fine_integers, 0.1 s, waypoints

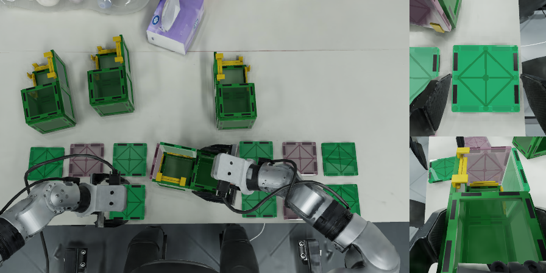R 242 -9 70, 14 87 -48, 99 -15 2, 81. L 178 150 21, 4 -58 -81, -100 -4 -2, 73. Camera 123 -20 860, 24 1 -97, 4 -100 0
24249,-924,7028,-16995,-14762,-10257,8088,17782,14976,2145,19105,-18405,6341,7314

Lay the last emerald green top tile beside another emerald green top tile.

23870,-1240,6054,-17389,-14665,-9701,6592,17080,15225,1664,19207,-18317,6044,8064
